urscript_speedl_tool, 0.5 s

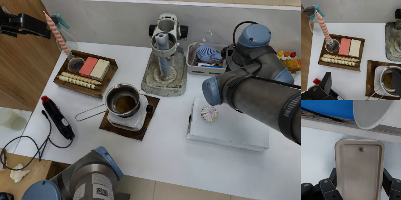R 248 741 394, 0 100 0, 100 0 0, 64. L -321 344 363, 10 88 46, 99 -2 -17, 88. Camera 753, -8 89 44, 100 9 0

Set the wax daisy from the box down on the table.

speedl(in_tool([-0.001, 0.000, -0.009, 0.00, 0.00, 0.02]), a=5) # right
rq_move(21) # right
speedl(in_tool([0.000, 0.000, 0.000, 0.00, 0.00, 0.00]), a=5) # left
rq_move(0) # left
